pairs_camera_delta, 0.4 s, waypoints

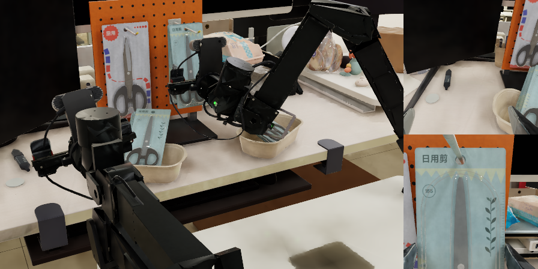R -23 -155 1166, -40 -54 74, 91 -17 37, 79. L -221 5 895, -45 -29 84, 88 -27 39, 89. Camera 517, 0 -92 -40

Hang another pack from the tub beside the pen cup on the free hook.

R: position x=-1 y=-1 z=+2 rotation rx=+0.4 ry=+0.1 rz=+0.0 grip=-11 | L: position x=+0 y=+0 z=+0
